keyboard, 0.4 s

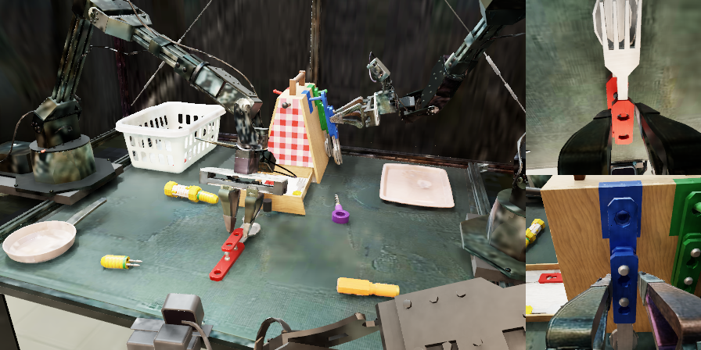R 176 286 1008, -94 22 26, 27 1 96, 21. L -43 387 661, -5 97 -24, 95 -2 -31, 19. Camera 432, 0 40 92, 100 0 0

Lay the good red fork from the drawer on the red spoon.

R> x21 L> x19
